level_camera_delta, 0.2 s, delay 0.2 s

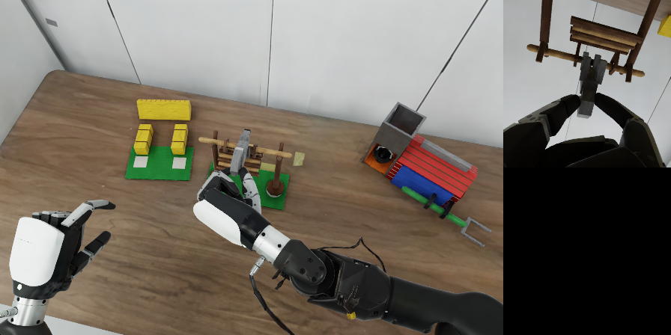R -30 594 316, 18 2 98, -96 24 17, 14, tips -7 138 176, -4 172 170, -12 129 110, -34 125 105, -51 127 109. L -248 599 217, 61 60 52, 25 -76 60, 47, tips 55 122 171, 51 190 164, 41 132 105, 62 129 97, 78 128 96. Camera 764, 0 88 48, 100 0 0

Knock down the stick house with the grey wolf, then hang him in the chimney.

R505499520500500500486t500500500i500500500 L500500500500500500502t500501500i500500500m500500500r500500500l500500500
